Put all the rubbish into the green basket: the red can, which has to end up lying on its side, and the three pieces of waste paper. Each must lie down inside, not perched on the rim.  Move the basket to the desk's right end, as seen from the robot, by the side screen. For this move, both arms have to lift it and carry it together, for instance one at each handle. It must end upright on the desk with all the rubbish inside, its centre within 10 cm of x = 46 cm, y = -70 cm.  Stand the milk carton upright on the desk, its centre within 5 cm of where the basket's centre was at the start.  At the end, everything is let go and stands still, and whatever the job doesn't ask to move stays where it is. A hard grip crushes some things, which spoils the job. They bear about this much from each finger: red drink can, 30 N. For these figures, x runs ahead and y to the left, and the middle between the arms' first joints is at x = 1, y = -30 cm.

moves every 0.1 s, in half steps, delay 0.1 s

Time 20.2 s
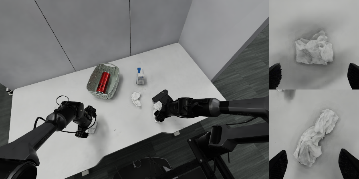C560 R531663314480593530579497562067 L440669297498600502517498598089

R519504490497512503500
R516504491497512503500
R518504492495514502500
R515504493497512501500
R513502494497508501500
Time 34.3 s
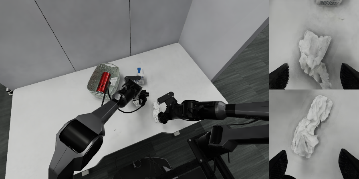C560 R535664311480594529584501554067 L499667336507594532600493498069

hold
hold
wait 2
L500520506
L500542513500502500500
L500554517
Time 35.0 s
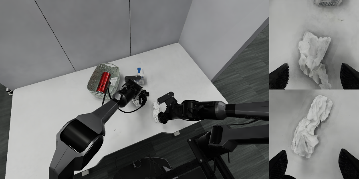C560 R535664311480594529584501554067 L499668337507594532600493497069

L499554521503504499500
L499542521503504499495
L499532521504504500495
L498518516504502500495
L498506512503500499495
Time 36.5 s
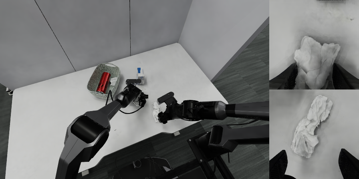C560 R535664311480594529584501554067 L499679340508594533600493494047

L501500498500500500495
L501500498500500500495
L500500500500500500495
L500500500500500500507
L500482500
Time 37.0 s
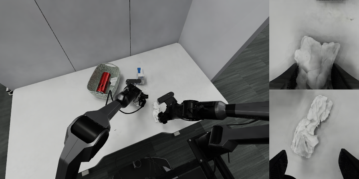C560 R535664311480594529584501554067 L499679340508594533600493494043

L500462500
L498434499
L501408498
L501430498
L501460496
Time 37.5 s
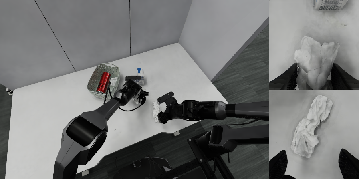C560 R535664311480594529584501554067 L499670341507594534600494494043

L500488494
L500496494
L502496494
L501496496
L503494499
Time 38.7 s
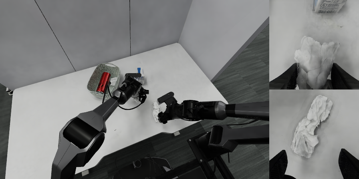C560 R535664311480594529584501554067 L499666340508594533600494494043

L454454555515522495500
L438444573520528493500
L436444572522530491500
L442446568522530491500
L450454558522526493500
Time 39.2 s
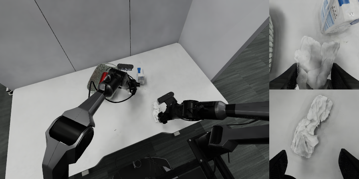C560 R535664311480594529584501554067 L488657351518590539597491477043

L451462556522526493500
L447468557522526493500
L451474550522524493500
L444490552522522493500
L439506554521524495500
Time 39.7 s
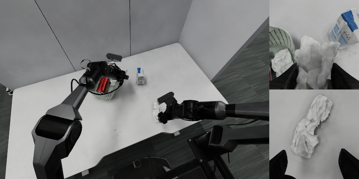C560 R535664311480594529584501554067 L478649362531583547590490458043

L446514548518522496500
L448532547521522495500
L456542543524524494500
L468542535521520495500
L481546523516516497500
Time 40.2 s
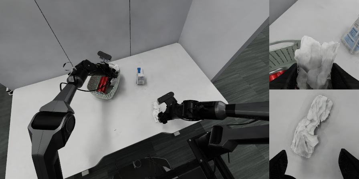C560 R535664311480594529584501554067 L467653371543574552581494442043

L492544514511510498500
L499544508507508498500
L499546504505506498500
L498546499
L496544500501502498500
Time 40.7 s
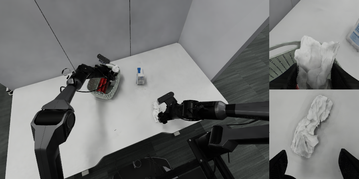C560 R535664311480594529584501554067 L467658374549568554576498435043

L494540500501502498500
L494538500
L494540498498502499500
L493540495
L493538495496500500514
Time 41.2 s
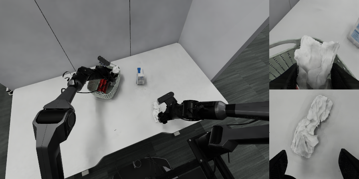C560 R535664311480594529584501554067 L467661375551566555574499432043

L494534493496500500512
L496526494496498499506
L495522496
L495522496
L495518496
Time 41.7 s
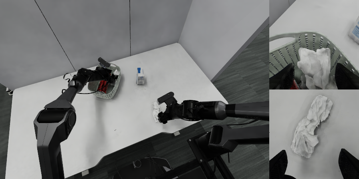C560 R535664311480594529584501554067 L467664374552566555573499432055

L497512497
L498506499
hold
hold
hold
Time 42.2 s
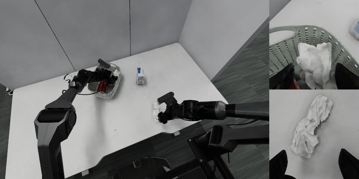C560 R535664311480594529584501554067 L466666374551567554574498433055

hold
R495494502500508500500 L490476492
R490488503498514499500 L482454487
R485480505498522499500 L472432477499492504500
R478476509498524499500 L466416470499486508500
R478482507498522499500 L473428470496486509500
R475486510496524499500 L469444458495478513500
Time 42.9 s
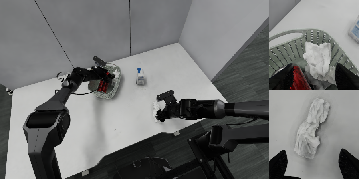C560 R533662312484594529590502543067 L462656370547568556577499436055

R472488511496528499500 L465458444494470517500
R475490510496522499500 L471470453494476515500
R481520510496522499500 L475476448496476516500
R486548514494524498500 L472478438496474518500
R489548513496520499500 L477484447497476514500
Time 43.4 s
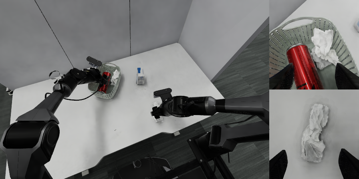C560 R530662314490595529596501528067 L454650360530575559587504451055

R486526510499512502500 L474482443499476515500
R489510507 L468482437499474515500
R492502505 L466482436499474515500
R492502505 L462486436499474515500
R492502503 L461490438501476513500
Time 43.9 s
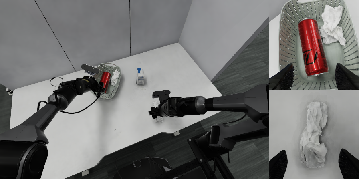C560 R529666315493596528598501521067 L447648346511580560594512467055

R492502503 L464492442501478513500
R492500503 L476492461503486510500
R493498502 L482494470503488508500
R495498502 L484496475503490508500
L486498475504490506500
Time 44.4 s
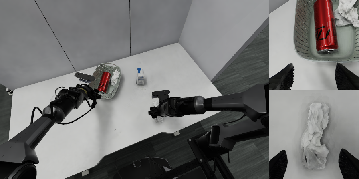C560 R529667315493596529598501521067 L440648335497581559596519480055

L488496481504492506500
L491496484502494505500
L494494487503496503500
L494494487503496503500
L495496485
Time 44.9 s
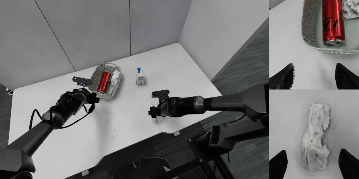C560 R528667315492596529598502521067 L437649331490581558597522486055

L494496487502496505500
L495496490
L500494496
L501494498
L502492501
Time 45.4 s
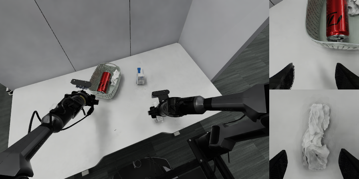C560 R528667315492596529598502521067 L436650329487580558597523489055

L503492499
L503492499
L503494499
hold
hold
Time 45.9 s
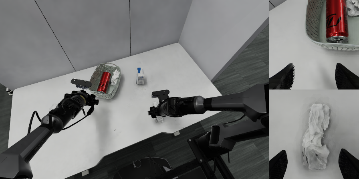C560 R528667315492596529598502521067 L436649329487580559596524488055

hold
hold
R498520506
R498542512
R496554516
R501558513
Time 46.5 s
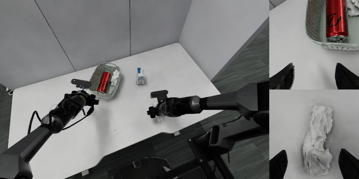C560 R527670317492595529598502521067 L436649329487580559596524488055

R505550510498500499495
R506542507498500499495
R507528503498500499495
R511516498498500499495
R512508496499502497495
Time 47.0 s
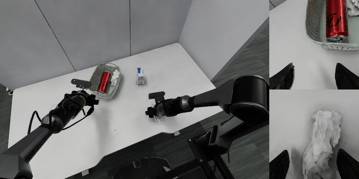C560 R526678319491595529597503522061 L436649329487580559596524488055

R513506494497502497495
R513506494497502497495
R513506494497502497495
R512506496499500497495
R510504497499500497495
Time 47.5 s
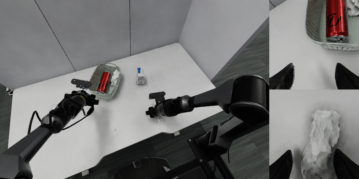C560 R526678319491595528598503521053 L436649329487580559596524488055

R505502498499500497495
R500500500500500500495
R500500500500500500495
R498500499500500500495
R500500500500500500495
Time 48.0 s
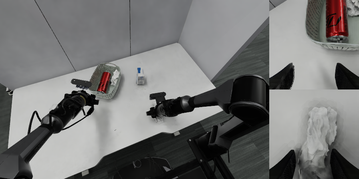C560 R527679319492596528598502521044 L436649329487580559596524488055

R500500500500500500495
R500500500500500500495
R500500500500500500495
R500500500500500500495
R500500500500500500495
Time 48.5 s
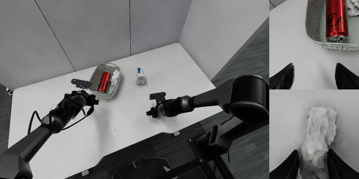C560 R527679319492596528598502521036 L436649329487580559596524488055

R500500500500500500495
R500500500500500500495
R500500500500500500495
R500500500500500500508
R500480500
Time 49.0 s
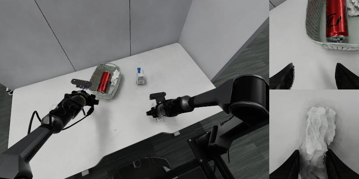C560 R527679318492596528598502521033 L436649329487580559596524488055

R500462500
R497434501
R494412504
R495432502501500503508
R496460500
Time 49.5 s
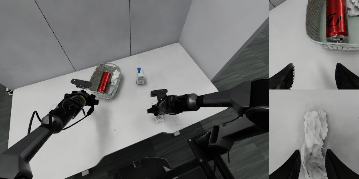C560 R528670319492596528598502521032 L436649329487580559596524488055

R497482501
R500500500500500500508
R500500500
hold
R500498500500500500508
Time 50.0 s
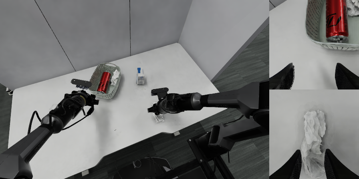C560 R528668318492596527598502521030 L436649329487580559596524488055

R500498500500500500534
R500498500500500500534
R500498500500500500521
hold
hold
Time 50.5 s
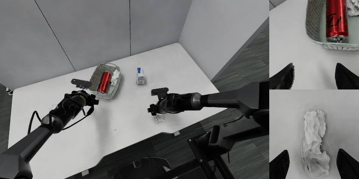C560 R528668318492596527598502521062 L436649329487580559596524488055

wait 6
R497518501498496499500
R495534502496494499500
R497538503495494496500
R497538503495494496500
R499536504497494497500
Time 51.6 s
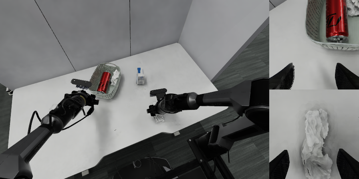C560 R527672318493597525597501523062 L436649329487580559596524488055

R499532504
R499528504498496499500
R501522503
R504522501496498499495
R504522501497496497495
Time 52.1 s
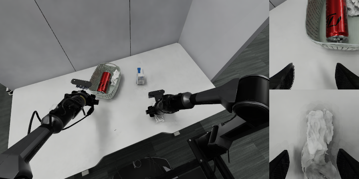C560 R527676319493597523597501525062 L436649329487580559596524488055

R502524501
R503522499
R502516501498498499495
R502510501498498499495
R504508500498500499495
